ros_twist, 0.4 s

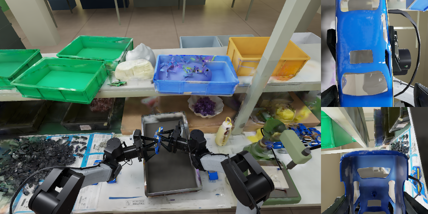R 388 -14 206, 38 92 -2, -3 -1 -100, 52. L 336 9 216, 25 -97 0, 0 0 100, 78. Camera -80 -21 890, 70 0 -71, -3 -100 -3

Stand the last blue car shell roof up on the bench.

right_twist: {linear: {x: 0.000, y: 0.001, z: 0.000}, angular: {x: 0.00, y: 0.00, z: 0.00}}
right_gripper: {position: 0.010}
left_twist: {linear: {x: -0.001, y: 0.001, z: 0.001}, angular: {x: 0.00, y: 0.00, z: -0.01}}
left_gripper: {position: 0.079}
